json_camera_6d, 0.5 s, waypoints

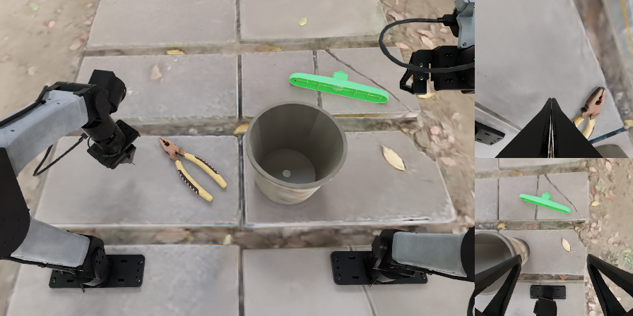R 346 -134 535, -3 0 100, 100 -1 3, 98. L -271 2 744, 3 43 90, 59 -74 33, 3. Camera 712, 1 -46 -89
{"right": {"position": [0.346, -0.134, 0.535], "rotation": [-0.012, -1.000, 0.003, 0.999, -0.012, 0.034], "gripper": 0.098}, "left": {"position": [-0.271, 0.002, 0.744], "rotation": [-0.805, -0.524, 0.278, 0.592, -0.736, 0.328], "gripper": 0.003}}

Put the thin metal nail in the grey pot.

{"right": {"position": [0.346, -0.134, 0.535], "rotation": [-0.012, -1.000, 0.003, 0.999, -0.012, 0.034], "gripper": 0.098}, "left": {"position": [-0.172, -0.038, 0.662], "rotation": [-0.298, -0.897, 0.327, 0.950, -0.313, 0.009], "gripper": 0.000}}
